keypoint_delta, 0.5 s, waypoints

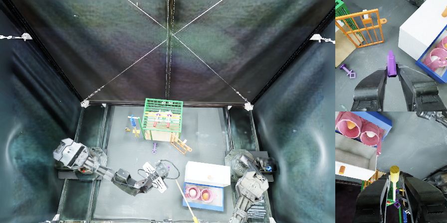R 146 945 -78, -18 91 38, -90 0 -44, 13. L 13 992 154, 61 64 47, 61 0 -79, 11. Camera 1234, 2 90 44, 100 -2 0

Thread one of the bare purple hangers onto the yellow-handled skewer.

R500500500488500494512500506 L519496486511498474532498461
